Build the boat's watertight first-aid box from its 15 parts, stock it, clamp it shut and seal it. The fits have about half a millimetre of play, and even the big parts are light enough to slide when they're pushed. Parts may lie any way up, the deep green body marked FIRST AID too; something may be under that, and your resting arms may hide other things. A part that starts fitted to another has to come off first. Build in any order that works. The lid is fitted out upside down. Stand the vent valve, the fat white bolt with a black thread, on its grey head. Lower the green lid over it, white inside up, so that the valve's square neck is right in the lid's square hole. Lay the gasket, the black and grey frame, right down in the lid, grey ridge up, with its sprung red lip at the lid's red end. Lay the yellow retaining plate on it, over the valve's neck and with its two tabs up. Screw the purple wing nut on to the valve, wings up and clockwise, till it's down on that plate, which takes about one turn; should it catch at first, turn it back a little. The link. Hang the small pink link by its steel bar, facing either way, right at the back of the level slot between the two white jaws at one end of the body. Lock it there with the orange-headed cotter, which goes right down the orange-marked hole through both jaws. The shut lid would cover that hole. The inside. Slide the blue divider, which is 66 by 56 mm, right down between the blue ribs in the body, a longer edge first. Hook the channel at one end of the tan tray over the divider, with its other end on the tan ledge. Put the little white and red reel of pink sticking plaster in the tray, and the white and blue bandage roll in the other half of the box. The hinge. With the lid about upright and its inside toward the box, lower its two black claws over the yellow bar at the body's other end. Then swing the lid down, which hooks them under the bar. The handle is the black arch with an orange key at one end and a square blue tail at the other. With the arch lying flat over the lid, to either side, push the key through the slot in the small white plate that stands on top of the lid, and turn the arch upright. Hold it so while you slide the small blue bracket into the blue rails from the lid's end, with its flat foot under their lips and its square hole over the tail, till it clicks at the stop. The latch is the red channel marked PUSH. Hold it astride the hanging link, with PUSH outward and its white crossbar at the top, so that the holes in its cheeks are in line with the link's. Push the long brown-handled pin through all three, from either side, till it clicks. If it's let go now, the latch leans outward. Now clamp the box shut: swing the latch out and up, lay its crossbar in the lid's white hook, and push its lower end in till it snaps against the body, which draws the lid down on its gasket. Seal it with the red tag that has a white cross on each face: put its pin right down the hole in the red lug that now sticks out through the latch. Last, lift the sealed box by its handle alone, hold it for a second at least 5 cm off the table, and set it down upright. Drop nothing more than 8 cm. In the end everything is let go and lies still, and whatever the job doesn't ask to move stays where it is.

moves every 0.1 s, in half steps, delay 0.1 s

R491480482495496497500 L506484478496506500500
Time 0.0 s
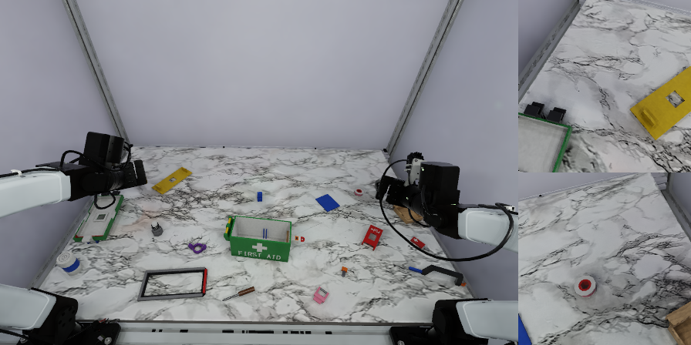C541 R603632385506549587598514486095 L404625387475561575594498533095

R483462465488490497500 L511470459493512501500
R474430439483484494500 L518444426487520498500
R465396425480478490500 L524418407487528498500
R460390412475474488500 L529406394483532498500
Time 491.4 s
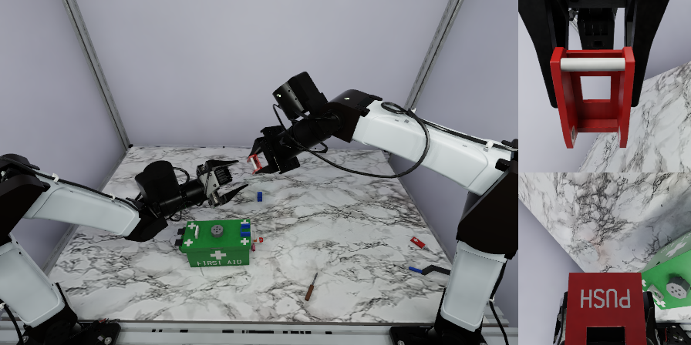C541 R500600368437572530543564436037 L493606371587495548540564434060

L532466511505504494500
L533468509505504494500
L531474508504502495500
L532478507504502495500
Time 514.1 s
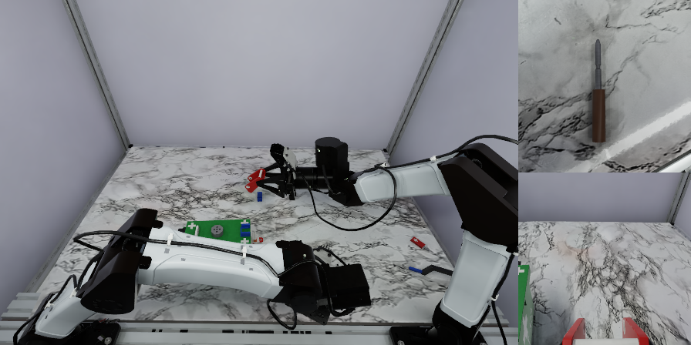C541 R503618378404520521519487597037 L532651315523590537586498450032

L505546513
L504546515
L503542517
L502540519
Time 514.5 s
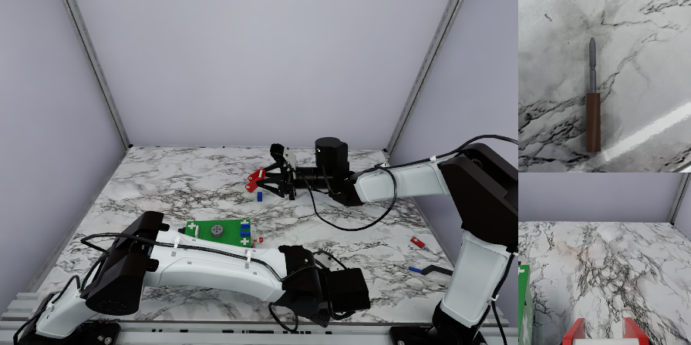C541 R503618378404520521519487597037 L533655316524590537586498450032

L501542521498500504500
L499542520
L500542518
L501536516
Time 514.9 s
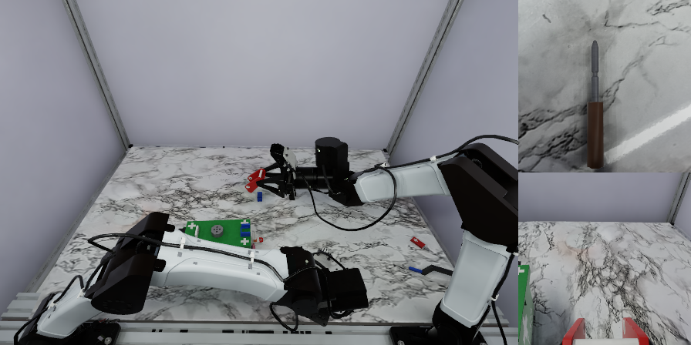C541 R503618378404520521519487597037 L533658317523590537587499450032

L500530513
L499526511
L497526510
L496526509
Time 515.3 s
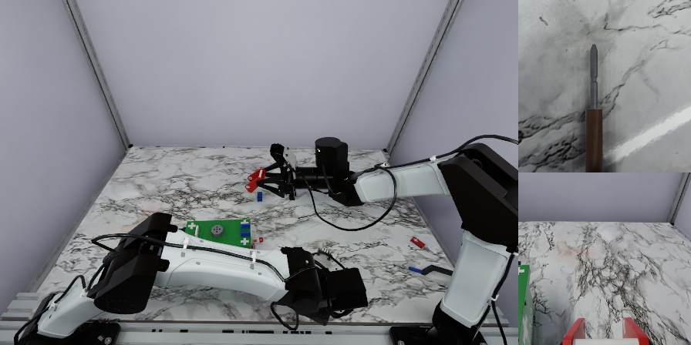C541 R503618378404520521519487597037 L534659318523590537587498450032

L496526509
L496526509
L497524507
L498516504
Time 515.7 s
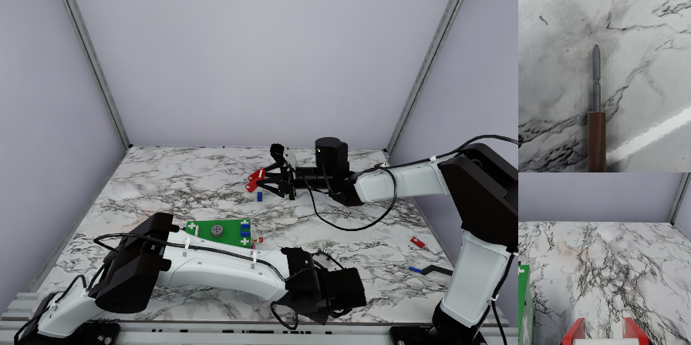C541 R503618378404520521519487597037 L533661319522590537587499450032

L500506500
hold
L502496496
L501494498
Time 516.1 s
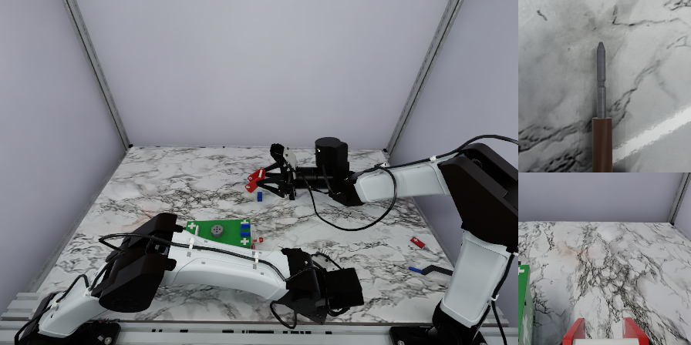C541 R503618378404520521519487597037 L533663319522591536587499450032

L501494498
L501494498
L501494498
L501494498
L501496498
L500494500
L502494501
L502492501
L502492501
L502492501
L502492501500500500469
L502492501500500500469
L502492501500500500484
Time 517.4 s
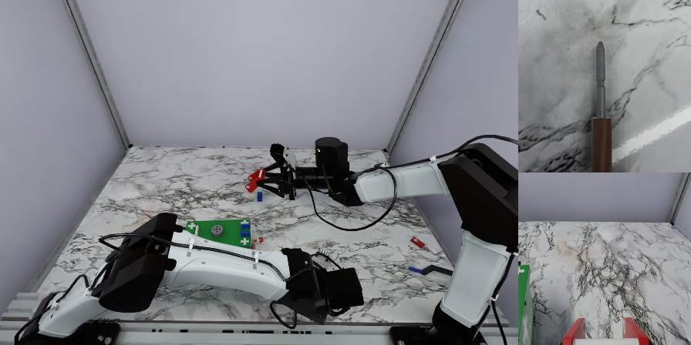C541 R503618378404520521519487597037 L533663319522591536587499450013

L504492502500500500492
L504494502500500500492
L502498501500500500492
L497504501
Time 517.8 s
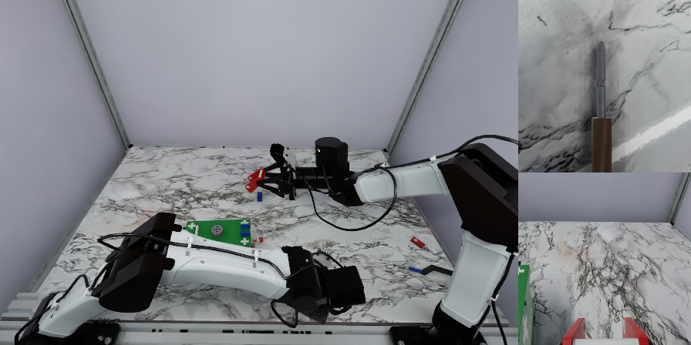C541 R503618378404520521519487597037 L533661319522591536587499450010

L497508501
L497506501
L497506501
L497506501
L497506501
L497506501
L497506501
L497506501
L497506501
L497506501
L497506501
L497506501
L497504501
hold
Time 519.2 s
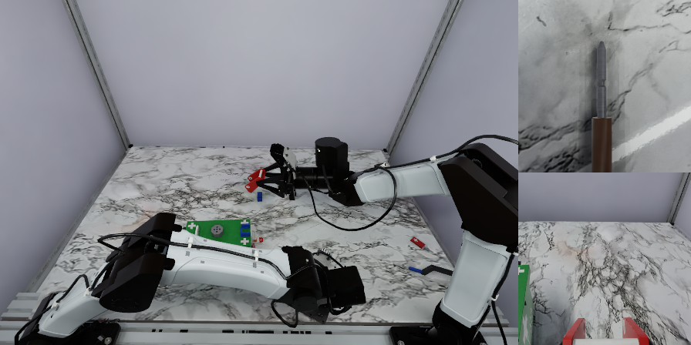C541 R503618378404520521519487597037 L533661319522591536586499450009

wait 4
L498488499
L496478500501500503492
L497466501500498500492
L499452502
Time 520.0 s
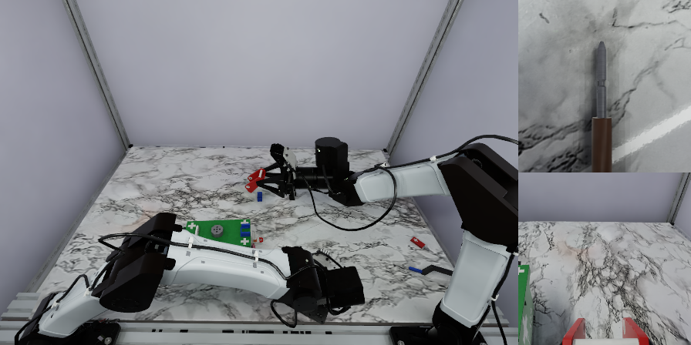C541 R503618378404520521519487597037 L532662319521591536587500450009

L494426513500500496492
L485406522499500493492
L484416519499502493492
L477392525499502488492
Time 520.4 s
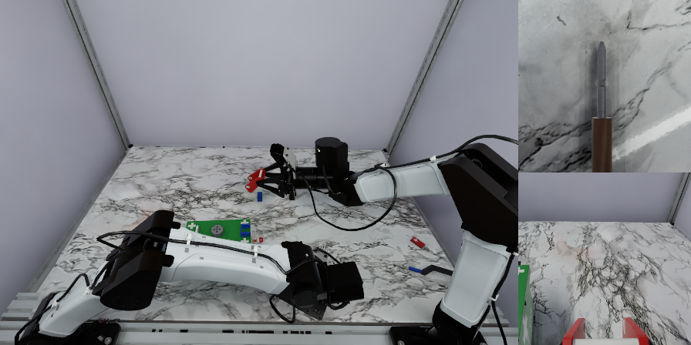C541 R503618378404520521519487597037 L531660321518592536587502450009

L470380521500504487492
L460376523499504488492
L470392517499504488492
L465396517499504488492
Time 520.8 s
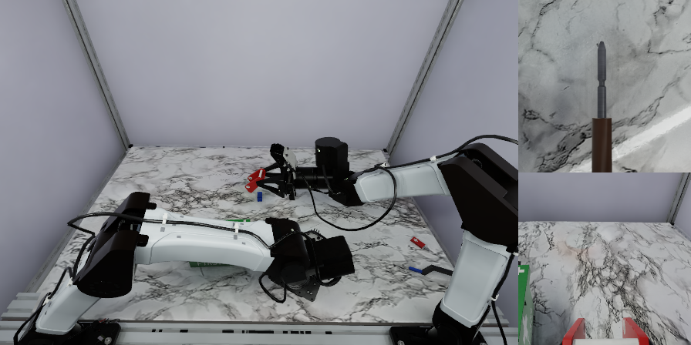C541 R503618378404520521519487597037 L526648326521591535587499450009

L456404517500504491492
L445400518499504493492
L457406515500504491492
L456402514499504488492
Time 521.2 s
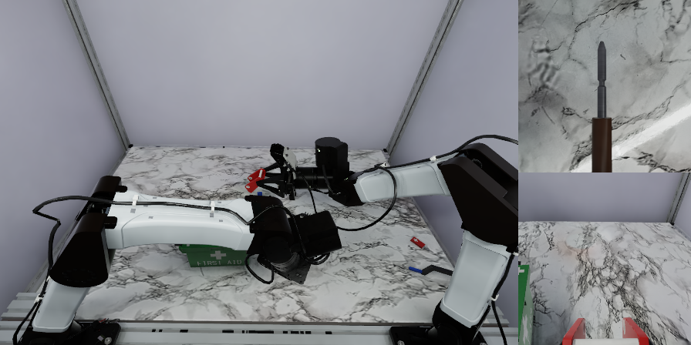C541 R503618378404520521519487597037 L520639329523591534586497449009

L447406512499504488492
L437406512500504491492
L448416511501504489492
R506472492496498498490 L435402511502504487492
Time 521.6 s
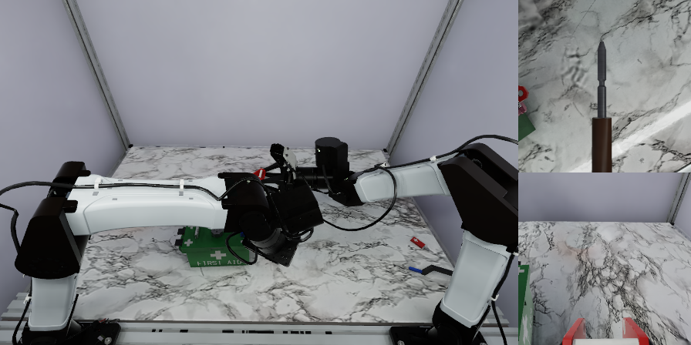C541 R503618378404520521519487597037 L513630333525591533586495449009

R513444486494496495490 L414396512502506487492
R525406461495490493490 L388388511502506487492
R535370437496484494490 L375376511503506484492
R541414420496480494490 L384390502503508484492
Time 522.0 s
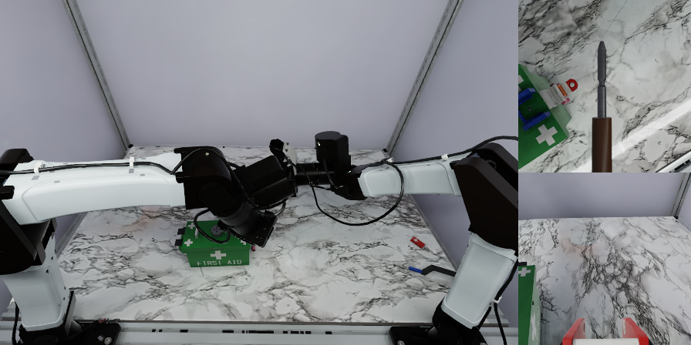C541 R504612376405524519517490598037 L501618336529590534585491449009

R542482418492478489490 L399414494504510487492
R541556424485478484490 L409438490503510490492
R534584443482482482490 L436462489500508496492
R531594448483484485490 L435466491503508495492
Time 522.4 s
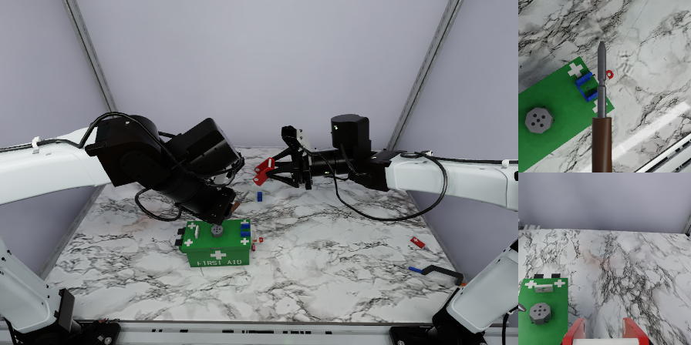C541 R509603366404525511509488599037 L485606337536587535584487447009

R527580453491486491490 L430464493503508493492
R526584450494486495490 L412462493506506492492
R521560461498488499490 L432458494507506490492
R516554468501488503490 L431466496510506489492
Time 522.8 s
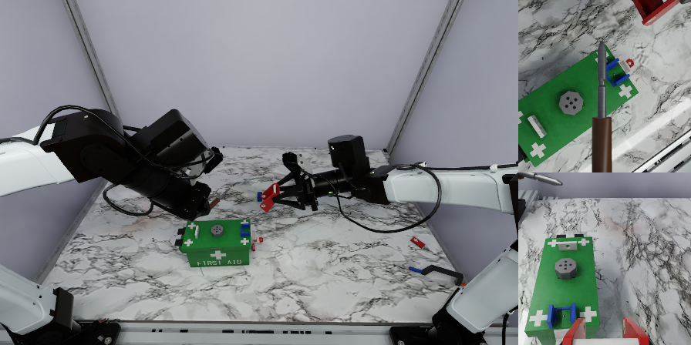C541 R513618360406534505503496600037 L474603338537586535583487446009

R512556475505488504490 L429480499511506492492
R514576471503488504490 L416492509510502494492
R513570477499490502490 L438482508511502492492
R512574479499492502490 L441482503514506489492
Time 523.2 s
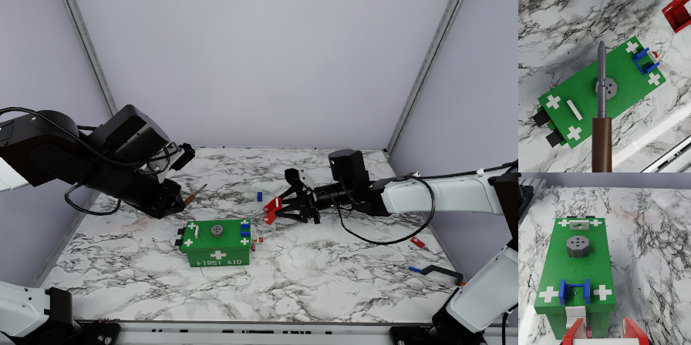C541 R514627357406534502500495600037 L461602339537584539584488447009

R510570480501492503490 L438492499517508493492
R510580478501492503490 L423502499519506493492
R510568480501492503490 L445488500518506491492
R510564478501492503490 L452490499520506490492
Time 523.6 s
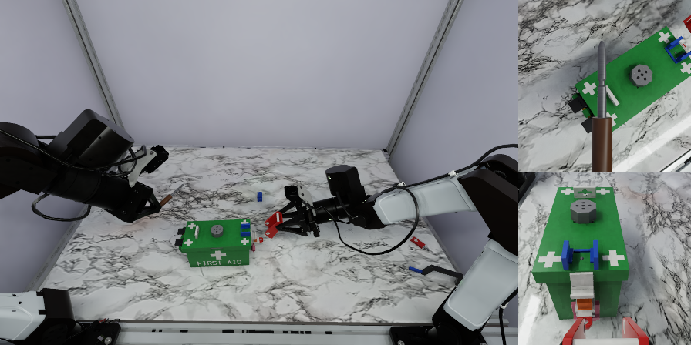C541 R515639355407536500499497600037 L448604339537582543584490447009

R510562478500492504490 L452500499521508492492
R511574477498492504490 L437516497524506496492
R511562477496492503490 L455502496520506494492
R510534480498494504490 L464498496525508494492
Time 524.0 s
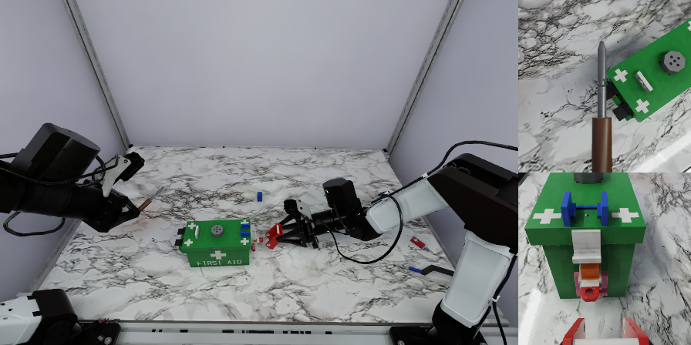C541 R516649353407537498498498600037 L437607338536579549585494447009

R507502486502494505490 L469504496525510494492
R506494487504494506490 L502492501515510487492
R507498486500494504490 L543464503504512478492
R507500486500494504490 L584430505499516466492
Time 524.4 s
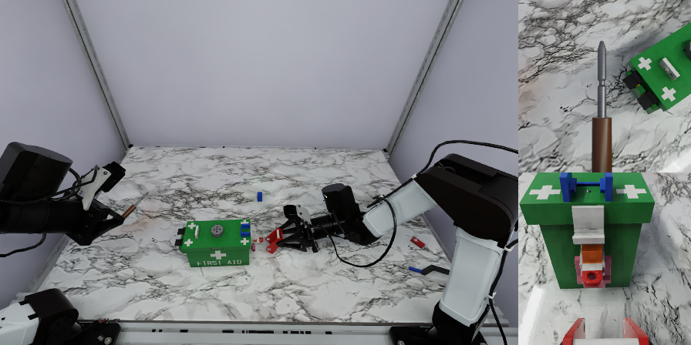C541 R516652353407537498497497600037 L430610337537575554585497447009

R507500486498494504490 L603418507494514462492
R505500489 L606410506492510456492
R503500495 L579420502497506461492
L577422497494504462492
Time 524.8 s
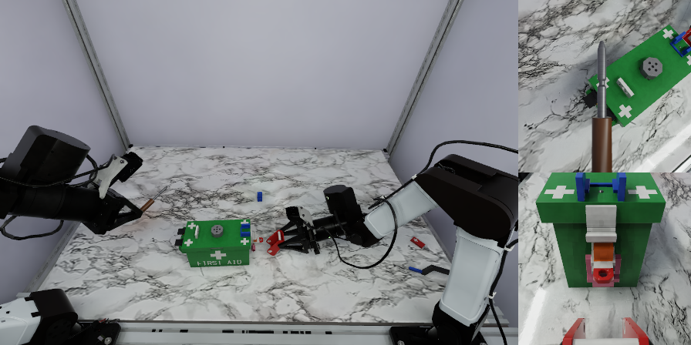C541 R517652351407535496495498600037 L442605338547575546580486442009

L583424493490504462492
L598414489487508458492
L581422492491506463492
L580428490489506464492
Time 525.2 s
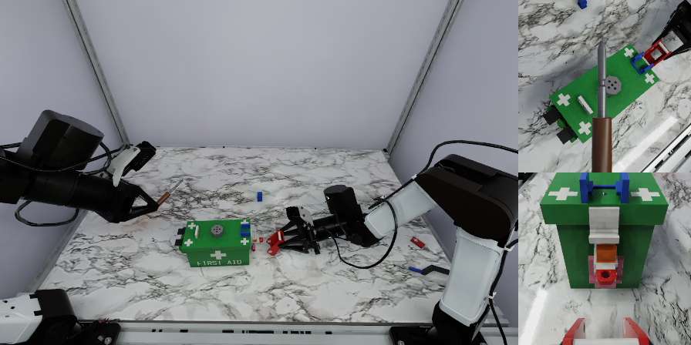C541 R517651351406535495494498600037 L454600338557573538576471442009

L586430483484506464492
L598414476483508461492
L584422483488506465492
L581428479485506466492
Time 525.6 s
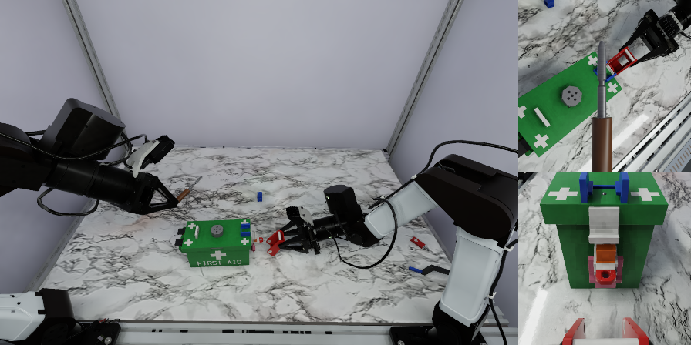C541 R517651351406535495494498600037 L463597336563571531572461443009

L582430473481506466492
L596422466477510465492
L583428471482510467492
L582432468482508469492
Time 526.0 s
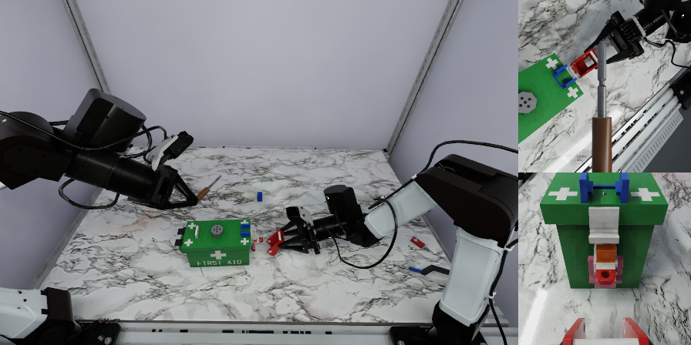C541 R517651351406535495494498600037 L474593333569569522568450446009

L583434462479508470492
L598430454474510470492
L580436463480508473492
L570466474482498482492
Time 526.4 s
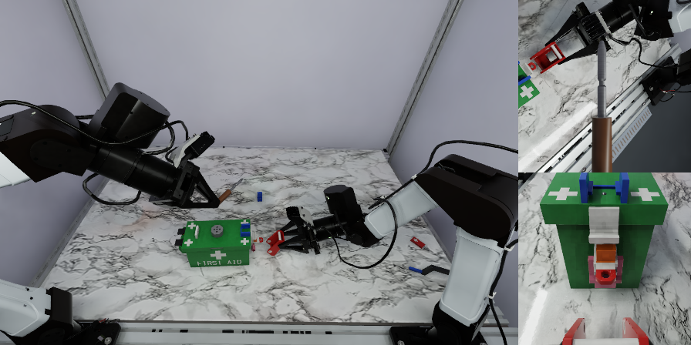C541 R517651351406535495494498600037 L485591329573567512563440451009

L564492482482490491492
L566504487484488497492
L563522497487482505492
L552530507492476507492
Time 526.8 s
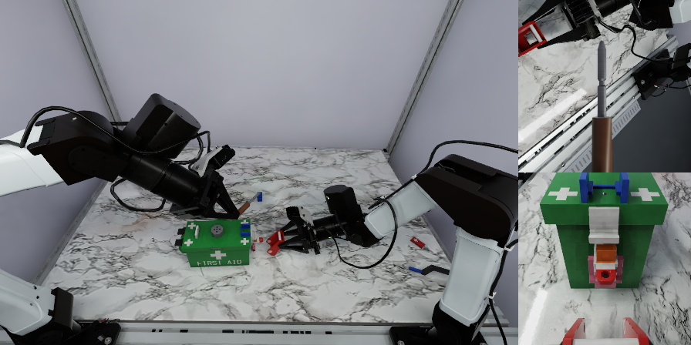C541 R517651351406535495494498600037 L493597326570571506567438459009

L545528508497476507492
L540532508498474508492
L539540507501472512492
L537542507501472512492
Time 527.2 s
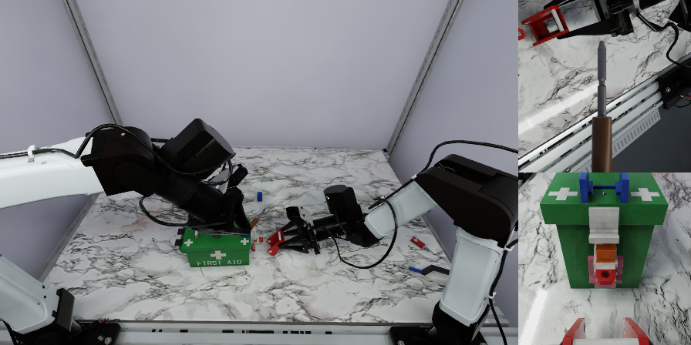C541 R517651351406535495494498600037 L497608326560580509578445469009

L535548506505472513492
L531552506507472512492
L529548505507472512492
L526554501509472513492
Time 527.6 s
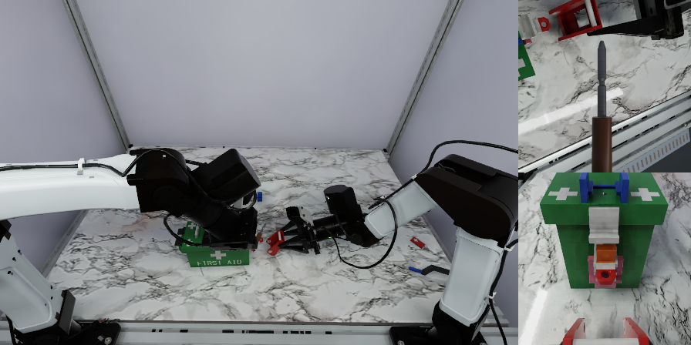C541 R517651351406535495494498600037 L500620326547587515587457478009

L521562501513470515492
L518560500513472515492
L513564500517472515492
L509568500521472517492
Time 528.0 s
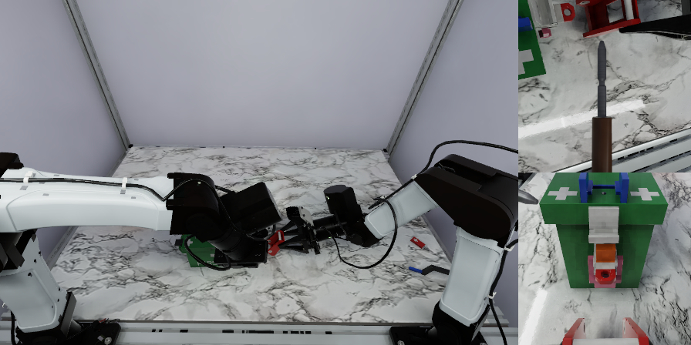C541 R517651351406535495494498600037 L502632325533592522594469486009

L506564501522472515492
L501562498524474516492
L496554500523476511492
L495542502524478509492
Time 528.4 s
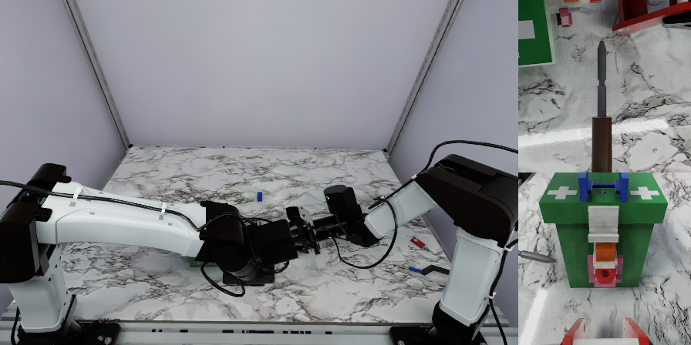C541 R517652351406535495494498600037 L502644323520593532598481494009

L495534502523482509492
L499520502520486505492
L499514502517488502492
L499508502517490502492
